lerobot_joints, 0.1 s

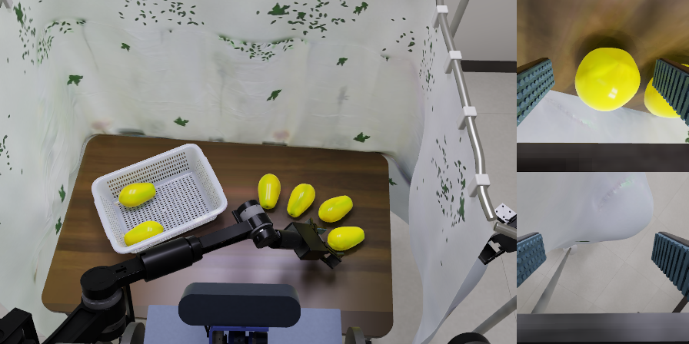R joints 50 -7 -114 99 121 -20, 299 -502 435, 30 -2 -95, 60 -78 20, 84. L joints 27 112 -35 114 -36 -2, 459 -224 44, 33 -55 -77, 86 51 -1, 82. Camera -182 -27 1434, 53 1 -85, 2 -100 0
{"right_j1.pos": 49.6, "right_j2.pos": -6.9, "right_j3.pos": -113.8, "right_j4.pos": 99.2, "right_j5.pos": 121.0, "right_j6.pos": -20.1, "right_grip.pos": 100, "left_j1.pos": 27.0, "left_j2.pos": 112.0, "left_j3.pos": -35.5, "left_j4.pos": 114.1, "left_j5.pos": -36.1, "left_j6.pos": -2.1, "left_grip.pos": 97}

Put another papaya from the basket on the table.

{"right_j1.pos": 49.6, "right_j2.pos": -6.9, "right_j3.pos": -113.8, "right_j4.pos": 99.2, "right_j5.pos": 121.0, "right_j6.pos": -20.1, "right_grip.pos": 100, "left_j1.pos": 24.0, "left_j2.pos": 107.0, "left_j3.pos": -44.3, "left_j4.pos": 115.5, "left_j5.pos": -39.4, "left_j6.pos": -6.9, "left_grip.pos": 100}
